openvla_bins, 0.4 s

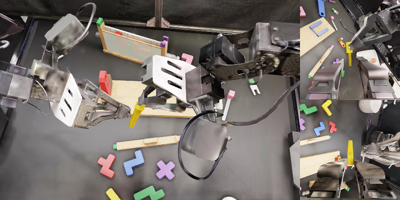R -8 4 460, -65 31 69, -76 -24 -60, 12. L -52 14 448, 77 22 59, 49 37 -78, 23. Camera 699, -1 -43 -90

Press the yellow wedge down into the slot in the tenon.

128 128 128 128 128 128 0 120 125 121 128 128 128 83
